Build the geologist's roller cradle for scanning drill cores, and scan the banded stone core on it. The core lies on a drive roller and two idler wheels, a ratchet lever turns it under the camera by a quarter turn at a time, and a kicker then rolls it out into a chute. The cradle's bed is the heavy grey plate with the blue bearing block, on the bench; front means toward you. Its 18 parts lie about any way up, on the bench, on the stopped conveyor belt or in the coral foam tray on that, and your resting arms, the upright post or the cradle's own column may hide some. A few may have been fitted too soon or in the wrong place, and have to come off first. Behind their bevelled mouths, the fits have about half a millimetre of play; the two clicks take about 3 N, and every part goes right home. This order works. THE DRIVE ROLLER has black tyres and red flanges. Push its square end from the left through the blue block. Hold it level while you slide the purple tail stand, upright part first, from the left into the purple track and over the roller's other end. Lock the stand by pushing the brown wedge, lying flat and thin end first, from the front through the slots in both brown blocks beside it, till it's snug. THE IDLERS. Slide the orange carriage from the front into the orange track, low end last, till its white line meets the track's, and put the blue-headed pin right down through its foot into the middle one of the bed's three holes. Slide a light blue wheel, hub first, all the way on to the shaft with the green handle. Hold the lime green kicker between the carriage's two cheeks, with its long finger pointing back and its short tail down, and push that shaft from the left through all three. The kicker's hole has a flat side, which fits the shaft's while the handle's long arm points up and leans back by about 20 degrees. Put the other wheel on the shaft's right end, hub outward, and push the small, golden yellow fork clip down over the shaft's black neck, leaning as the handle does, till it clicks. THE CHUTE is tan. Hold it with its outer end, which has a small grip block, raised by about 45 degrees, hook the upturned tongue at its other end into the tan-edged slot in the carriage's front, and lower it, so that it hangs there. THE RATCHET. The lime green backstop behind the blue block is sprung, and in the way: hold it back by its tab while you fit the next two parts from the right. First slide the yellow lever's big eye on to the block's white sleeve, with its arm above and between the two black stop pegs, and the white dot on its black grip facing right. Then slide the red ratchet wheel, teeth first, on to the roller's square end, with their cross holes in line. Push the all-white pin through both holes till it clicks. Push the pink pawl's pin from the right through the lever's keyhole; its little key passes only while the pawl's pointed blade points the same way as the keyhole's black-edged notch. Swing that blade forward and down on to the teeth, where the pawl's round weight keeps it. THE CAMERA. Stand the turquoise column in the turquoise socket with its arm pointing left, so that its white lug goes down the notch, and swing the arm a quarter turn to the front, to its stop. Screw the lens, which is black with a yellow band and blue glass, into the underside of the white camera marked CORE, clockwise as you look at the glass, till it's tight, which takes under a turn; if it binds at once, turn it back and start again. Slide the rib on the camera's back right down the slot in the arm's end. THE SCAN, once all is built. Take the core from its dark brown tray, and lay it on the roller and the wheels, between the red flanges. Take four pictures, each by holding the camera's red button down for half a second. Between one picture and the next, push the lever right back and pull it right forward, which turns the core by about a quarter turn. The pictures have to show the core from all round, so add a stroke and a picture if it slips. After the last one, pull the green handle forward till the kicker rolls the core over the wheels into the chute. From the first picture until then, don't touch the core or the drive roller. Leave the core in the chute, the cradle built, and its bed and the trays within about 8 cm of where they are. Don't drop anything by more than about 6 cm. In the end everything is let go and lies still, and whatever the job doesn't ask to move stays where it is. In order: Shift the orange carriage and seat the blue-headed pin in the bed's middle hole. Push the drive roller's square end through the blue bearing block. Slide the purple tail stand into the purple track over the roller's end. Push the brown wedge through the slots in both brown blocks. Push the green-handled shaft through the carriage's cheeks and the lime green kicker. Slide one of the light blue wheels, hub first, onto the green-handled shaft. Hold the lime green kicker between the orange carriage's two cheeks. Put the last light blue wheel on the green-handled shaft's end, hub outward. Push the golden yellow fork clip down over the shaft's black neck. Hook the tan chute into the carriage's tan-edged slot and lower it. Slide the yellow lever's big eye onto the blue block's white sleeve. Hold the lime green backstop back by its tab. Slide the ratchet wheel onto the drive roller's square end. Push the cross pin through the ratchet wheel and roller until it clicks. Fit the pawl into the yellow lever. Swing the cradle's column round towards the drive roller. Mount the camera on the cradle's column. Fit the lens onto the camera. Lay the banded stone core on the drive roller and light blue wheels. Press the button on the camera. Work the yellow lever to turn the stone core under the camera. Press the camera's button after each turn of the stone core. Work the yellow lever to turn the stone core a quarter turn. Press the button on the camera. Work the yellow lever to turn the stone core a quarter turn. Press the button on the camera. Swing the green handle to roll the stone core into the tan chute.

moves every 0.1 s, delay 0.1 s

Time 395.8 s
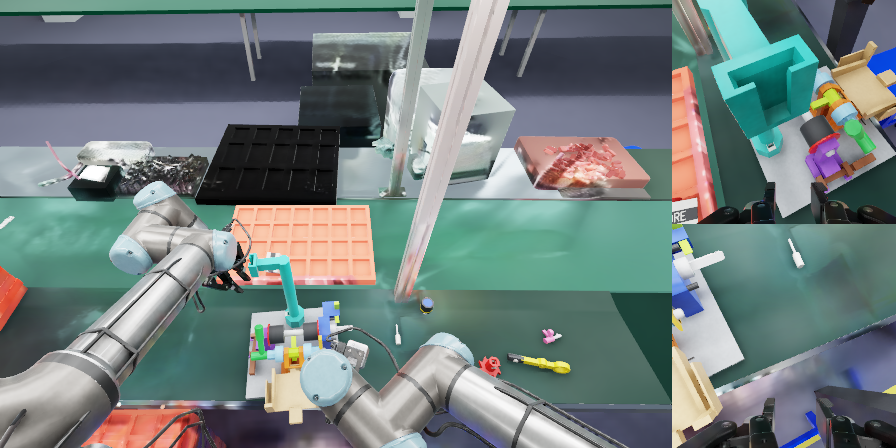C547 R514706314521596516591487460037 L442695381545589487464504407033

R525496504500510497500 L507501511500507504500
R525497504500509497500 L507501511500507504500
R524497504500509497500 L507501511500507503500
R524498505500509497500 L507502510500507503500
R525498505500509497500 L508502510500507503500
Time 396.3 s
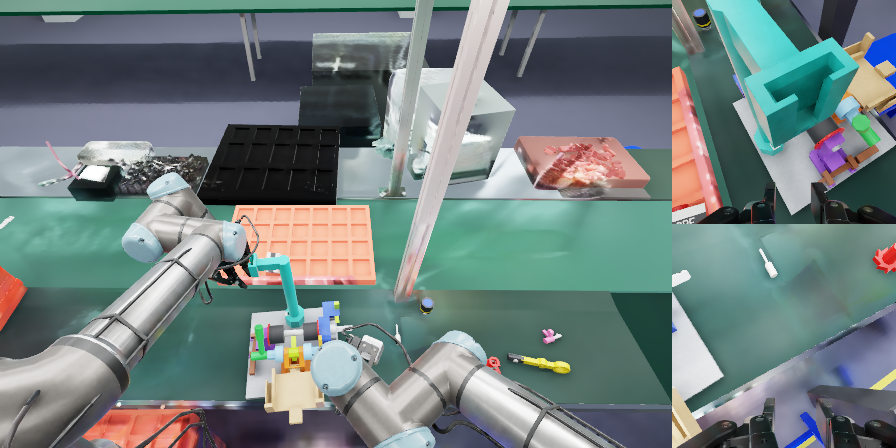C547 R522705315525596514586484451037 L444695384540590484457503410033

R525499505500509497500 L508502510499507503500
R525499505500509496500 L508502510499507503500
R525500505500509496500 L508502510499507503500
R525500505500509496500 L508502509499507503500
R525500505500509496500 L508503509499507503500
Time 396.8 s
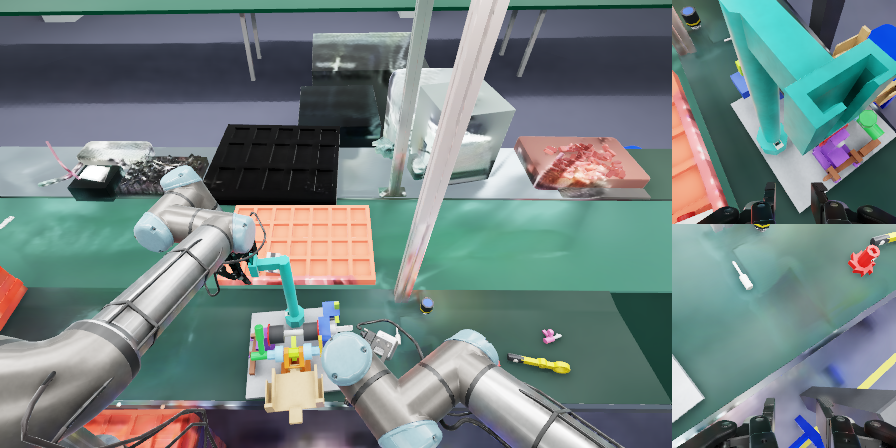C547 R529705317530595512580482443037 L446696388536591481451501413033

R519500504500507497500 L506502507499505503500
R519501504500507497500 L507502507499505502500
R520501504500507497500 L507502506499506502500
R522502505500508497500 L508502507499506502500
R523502505500508497500 L508502507499507502500
